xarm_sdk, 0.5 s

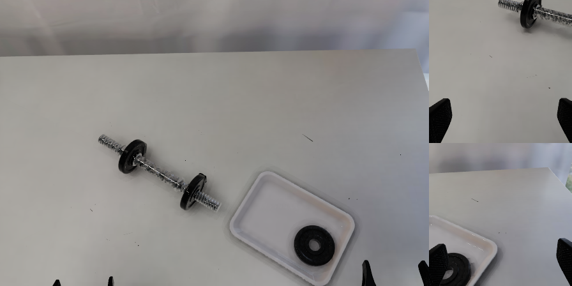R 179 -300 172, 96 -3 -28, -3 -100 1, 100. L 165 311 123, 86 7 -50, 5 -100 -6, 100. Camera 68 32 953, 45 1 -89, -2 -100 -2
right.set_servo_cartesian([179.4, -299.8, 171.8, 176.9, -73.9, 1.2])
right.set_gripper_position(850)
left.set_servo_cartesian([165.3, 311.1, 122.9, -172.8, -59.6, -3.5])
left.set_gripper_position(850)

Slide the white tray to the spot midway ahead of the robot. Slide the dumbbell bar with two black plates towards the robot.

right.set_servo_cartesian([196.2, -281.9, 166.6, 199.2, -54.6, -21.4])
left.set_servo_cartesian([208.7, 292.6, 145.6, -187.9, -39.3, 10.9])
